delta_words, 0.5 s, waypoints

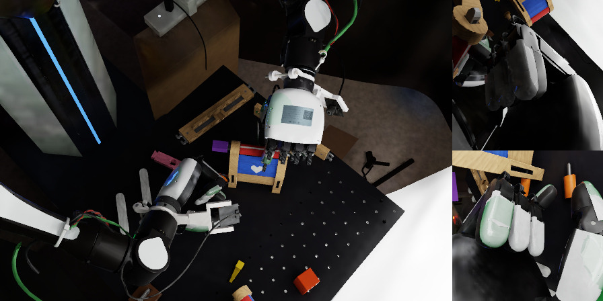R -10 882 275, 37 93 -2, 4 -4 -100, 19, tips 38 94 69, 39 50 73, 23 75 4, 40 72 -8, 55 70 -19. L 70 791 353, -54 83 -12, -1 -15 -99, 16, tips 18 -91 79, 18 -48 81, 14 -73 18, 31 -73 7, 48 -74 -3. Camera 913, 0 91 41, 100 0 0

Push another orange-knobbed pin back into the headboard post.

R right 4 down 16 away 2 tipaway 1 close 1t500499500i500501500m500500500 L left 3 down 2 tipleft 1 close 16t500500500i500500500
